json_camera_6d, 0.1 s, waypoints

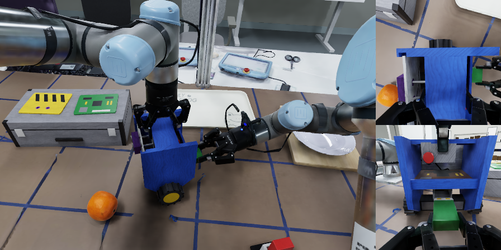R 35 90 764, -94 35 -5, -28 -64 72, 45. L -69 22 664, -5 76 65, 96 -13 23, 61. Camera 642, 4 -76 -65
{"right": {"position": [0.035, 0.090, 0.764], "rotation": [-0.219, -0.686, -0.694, -0.278, -0.638, 0.718], "gripper": 0.045}, "left": {"position": [-0.069, 0.022, 0.664], "rotation": [-0.263, -0.637, 0.725, 0.963, -0.133, 0.232], "gripper": 0.061}}

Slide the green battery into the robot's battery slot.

{"right": {"position": [0.025, 0.092, 0.761], "rotation": [-0.215, -0.686, -0.695, -0.285, -0.636, 0.717], "gripper": 0.005}, "left": {"position": [-0.069, 0.022, 0.664], "rotation": [-0.272, -0.636, 0.723, 0.961, -0.145, 0.234], "gripper": 0.021}}
